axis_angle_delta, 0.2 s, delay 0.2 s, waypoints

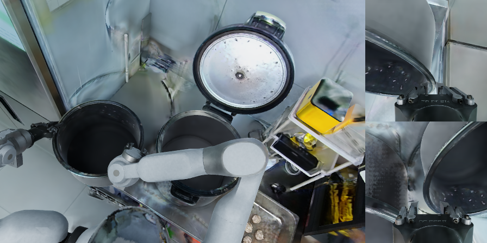R 402 92 258, 62 4 -78, 12 98 15, 47. L 422 446 223, 78 -15 -61, 10 99 -12, 18. Camera -1 -4 1196, 53 -5 -85, 22 -96 19

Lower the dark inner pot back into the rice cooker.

right position: 0.1 0.0 -1.8; rotation: 0.67 0.02 -0.74 0.9; gripper: 4.1
left rotation: -0.03 0.99 0.15 0.7; gripper: 0.0
